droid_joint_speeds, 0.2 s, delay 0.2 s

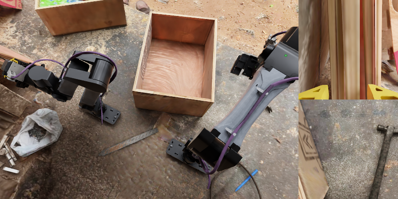R joints -13 78 98 -82 -5 -12, 281 -280 313, 47 -2 -88, -1 -100 2, 93. L joints 106 65 8 67 13 -19, -56 551 231, -6 99 16, 96 1 29, 30. Camera -166 -124 866, 35 18 -92, 46 -89 0

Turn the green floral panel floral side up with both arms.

[0.00, 0.00, 0.00, 0.00, 0.00, 0.00, 0.00, -0.08, 0.34, 0.24, 0.08, -0.06, -0.03, 0.68]
